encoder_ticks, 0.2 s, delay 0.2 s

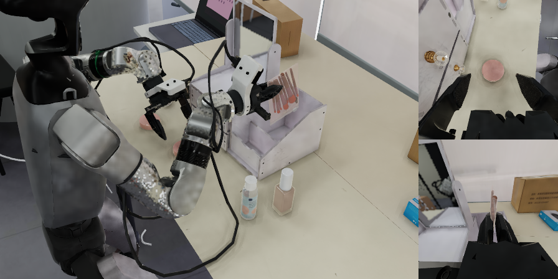R joints -41 -20 15 -17 43 37 -39, 415 -77 199, 100 9 -4, 9 -99 -8, 3. L joints -30 50 -21 -31 -17 60 -56, 244 64 58, 17 -65 -74, -97 -24 0, 79. Camera -95 -693 712, 38 67 -64, 87 -49 0
1578,1820,2221,1852,2541,2469,1607,3,1703,2617,1814,1690,1856,2729,1407,79

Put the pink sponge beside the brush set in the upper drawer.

1600,1830,2207,1940,2537,2412,1664,0,1698,2570,1744,1723,1891,2724,1453,80
